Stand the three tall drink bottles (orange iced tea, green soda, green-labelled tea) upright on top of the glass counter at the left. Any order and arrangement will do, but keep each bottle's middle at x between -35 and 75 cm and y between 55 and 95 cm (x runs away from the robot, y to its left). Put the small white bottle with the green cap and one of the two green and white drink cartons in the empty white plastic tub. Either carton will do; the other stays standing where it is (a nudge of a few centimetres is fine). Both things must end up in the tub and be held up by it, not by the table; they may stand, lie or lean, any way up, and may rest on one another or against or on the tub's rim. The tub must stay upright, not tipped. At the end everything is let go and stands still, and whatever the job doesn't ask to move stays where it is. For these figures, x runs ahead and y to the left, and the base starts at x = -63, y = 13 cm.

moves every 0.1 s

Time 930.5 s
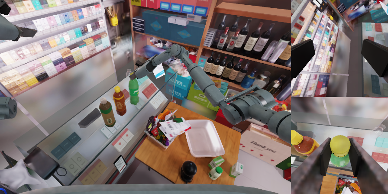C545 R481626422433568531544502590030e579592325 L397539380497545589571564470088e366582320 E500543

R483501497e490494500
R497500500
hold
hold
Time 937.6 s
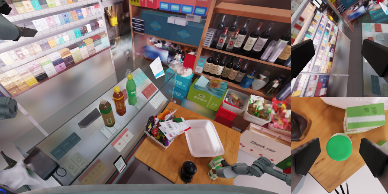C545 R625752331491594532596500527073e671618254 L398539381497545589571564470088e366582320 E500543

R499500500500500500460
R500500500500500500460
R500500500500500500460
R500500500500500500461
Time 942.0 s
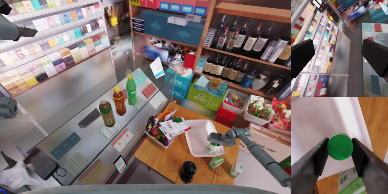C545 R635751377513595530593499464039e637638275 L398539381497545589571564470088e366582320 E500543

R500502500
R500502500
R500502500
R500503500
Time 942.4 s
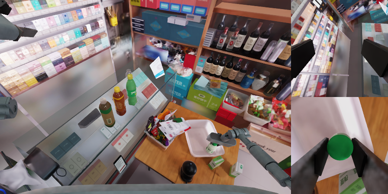C545 R634751378513594530593499464039e636638276 L398539381497545589571564470088e366582320 E500543

R500503500
R500503499
R500500500
R500500500
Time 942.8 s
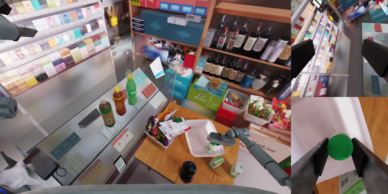C545 R634751378513594531593499464039e636638276 L398539381497545589571564470088e366582320 E500543

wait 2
R500500499500500500534
R500501499500500500534
R500501500500500500527
R500500500500500500506
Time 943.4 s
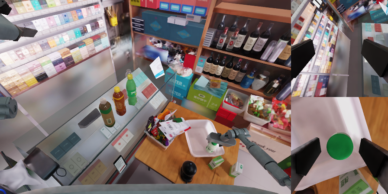C545 R634751378513594531593499464072e636638276 L398539381497545589571564470088e366582320 E500543

hold
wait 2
R499482495
R497465491
R498456489
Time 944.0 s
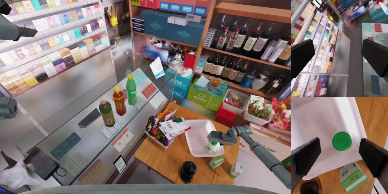C545 R633742376512594531593500464072e641637272 L398539381497545589571564470088e366582320 E500543

R497453487
R499472493
R501493499
hold
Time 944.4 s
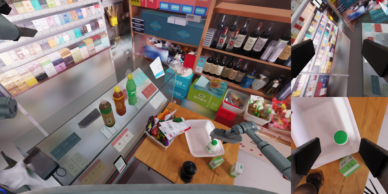C545 R632732374512594531593499464072e649635267 L398539381497545589571564470088e366582320 E500543

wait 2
R512504488500502500500e510498490
R542510461501507499500e532489468
R569513431502512498500e554475446
R576511414501512498500e562460439
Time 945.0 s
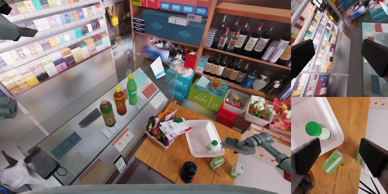C545 R651736355517593532588500452072e661629254 L398539381497545589570564470088e366582320 E500543

R561504418499509499500e554454450
R537499444499505499500e535465469
R514499476e514484488
R503500494
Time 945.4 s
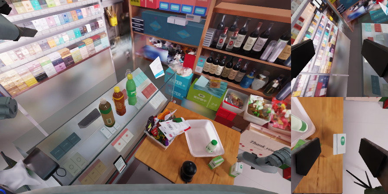C545 R664736335520593530585498447072e675617242 L398539381497545589571564470088e366582320 E500543

hold
hold
hold
R501507503e495506500
R504524509501500500500e482521501
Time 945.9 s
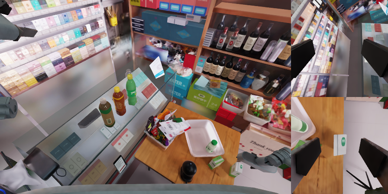C545 R665739337520593530585499447072e672620242 L398539381497545589571564470088e366582320 E500543

R504543509e467536500
R500555502e458542501
R495554494499502501500e458537501
R493538492e471524501
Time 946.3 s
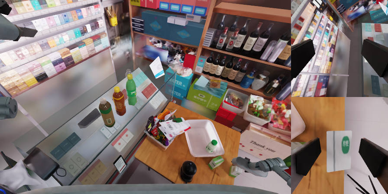C545 R665759337520593530585499447072e659633242 L398539381497545589570564470088e366582320 E500543

R495516496e488509501
R498503499
hold
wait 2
R500500500500500500495
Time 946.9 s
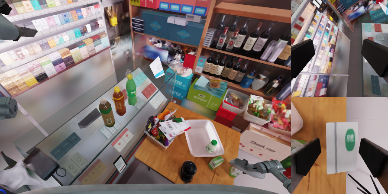C545 R664761336520593530584499446071e656635242 L398539381497545589570564470088e366582320 E500543

R500500500500500500495
R500500501500500500489
R500500500500500500489
R500500500500500500489
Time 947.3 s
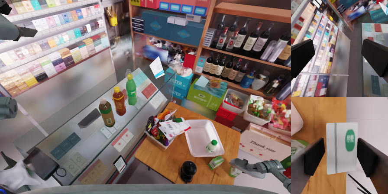C545 R664761336520593530584499446054e656635242 L398539381497545589570564470088e366582320 E500543

R500500500500500500489
R499500500500500500489
R500500500500500500489
R500500501500500500489
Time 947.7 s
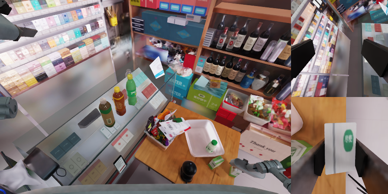C545 R664761336520593530584499446040e656635242 L398539381497545589570564470088e366582320 E500543

R500500500500500500489
R499500500500500500489
R499500500500500500495
R500500501500500500495
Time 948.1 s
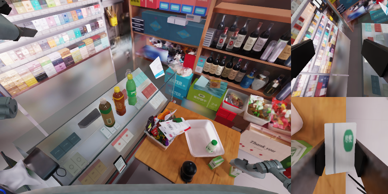C545 R664761336520593530584499446038e656635242 L398539381497545589570564470088e366582320 E500543

R500489503500499500495
R500478505500499501505
R499466514
R497458523
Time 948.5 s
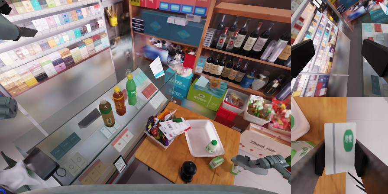C545 R664751339519594529585499447038e660632243 L398539381497545589570564470088e366582320 E500543

R494457532
R493459539500499499500
R490462542
R487463545501498500500
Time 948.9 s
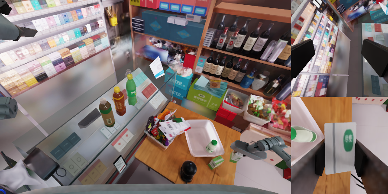C545 R661734355520594529585498447038e662629252 L398539381497545589571564470088e366582320 E500543

R484465545
R482466545
R479467545501499501500
R478467544
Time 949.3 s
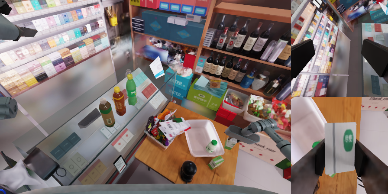C545 R653721372518594529586499449038e657629265 L398539381497545589571564470088e366582320 E500543

R475468541501499500500
R472467540
R469467538501499500500
R467467536
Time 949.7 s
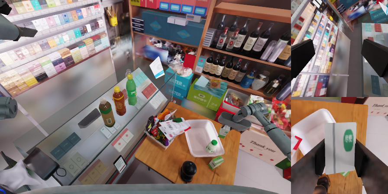C545 R642708387519594530586499450038e649629279 L398539381497545589571564470088e366582320 E500543

R467470529501499501500
R469473523
R483485513
R494495505
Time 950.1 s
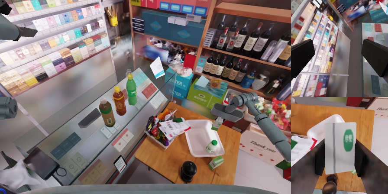C545 R631700395517594531587500451038e643627287 L398539381497545589571564470088e366582320 E500543

hold
hold
hold
hold
R499503505501499500500e495503501
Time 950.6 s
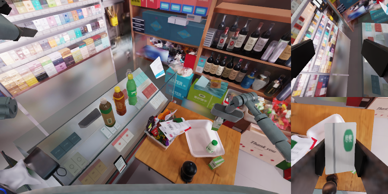C545 R632700395518594531587500451038e642628287 L398539381497545589571564470088e366582320 E500543

R496514515503498500500e480511501
R493531522505498501500e462521500
R488551518505497501500e446528497
R483570505502496500500e435529493
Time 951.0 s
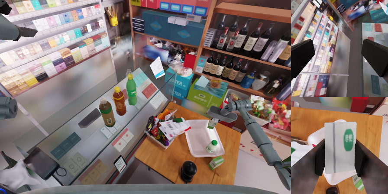C545 R630715404517591539589503455038e626636286 L398539381497545589571564470088e366582320 E500543

R474586484499495500500e430526490
R463592466496494501500e431521486
R456588453494494501500e439515486
R455570454494494501500e452509488
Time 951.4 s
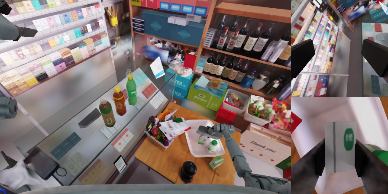C545 R616751389514593535593500464039e601644281 L398539381497545589571564470088e366582320 E500543

R468544466495496501500e471504492
R486517487e488501497
R497503498
hold
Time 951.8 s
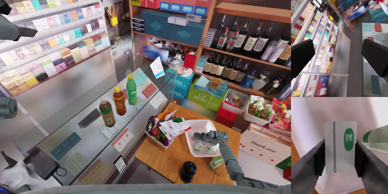C545 R610759383512594532594500466039e594645280 L398539381497545589571564470088e366582320 E500543

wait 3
R499501500
R499502500
R500503500
R500502500
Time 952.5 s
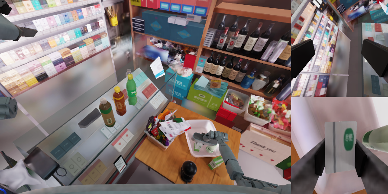C545 R610760383512594532594500466039e594645280 L398539381497545589571564470088e366582320 E500543

R500502500
R501502500
R500503500
R500502501
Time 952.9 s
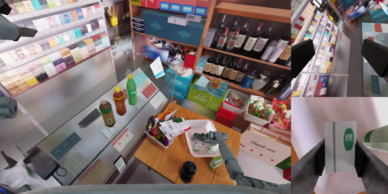C545 R610760384512594532594500466039e595645281 L398539381497545589571564470088e366582320 E500543

R500502501
R500503500
R500500500
R500500500
